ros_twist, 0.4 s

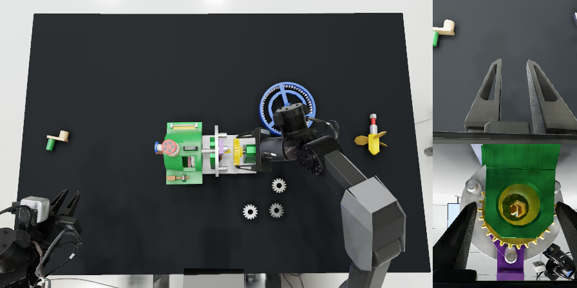R 408 -57 100, 2 75 -66, -100 -1 -3, 72. L 297 340 191, 78 -12 -61, -15 -99 0, 21. Camera 325 3 853, 14 0 -99, 0 -100 0

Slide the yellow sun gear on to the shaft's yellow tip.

right_twist: {linear: {x: 0.000, y: 0.004, z: -0.007}, angular: {x: 0.00, y: 0.00, z: 0.00}}
right_gripper: {position: 0.030}
left_twist: {linear: {x: 0.000, y: 0.000, z: 0.000}, angular: {x: 0.00, y: 0.00, z: 0.00}}
left_gripper: {position: 0.021}
